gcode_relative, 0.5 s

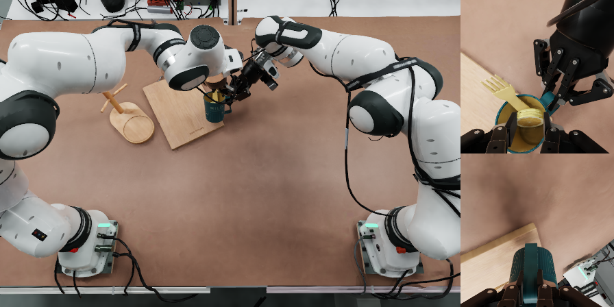R 478 28 109, -51 62 -59, -86 -33 40, 18. L 473 63 180, 20 -6 -98, -46 -88 -4, 36. Camera -93 14 1041, 35 1 -94, 0 -100 -1

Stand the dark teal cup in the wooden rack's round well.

T1 G91 G1 X7.5 Y20.2 Z5.4 A-0.2 B-15.8 C10.4 S0.0
T2 G91 G1 X-19.7 Y8.6 Z-0.3 A2.6 B5.9 C-12.0 S35.8
